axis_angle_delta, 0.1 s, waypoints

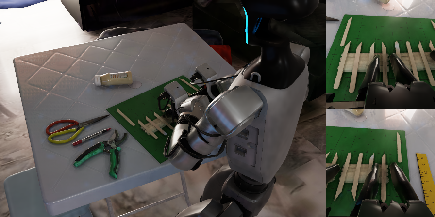R 272 -159 20, 73 -10 -67, -16 -99 -3, 21. L 288 -32 17, 72 -14 -67, -20 -98 -1, 20. Camera -216 632 746, 48 -60 -65, -78 -62 0

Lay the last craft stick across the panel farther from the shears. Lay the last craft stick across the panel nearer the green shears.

right position: -0.2 0.0 -0.3; rotation: -0.78 0.63 -0.06 0.8; gripper: 2.2
left position: -0.1 -0.1 -0.1; rotation: -0.33 0.29 -0.90 0.3; gripper: 2.1
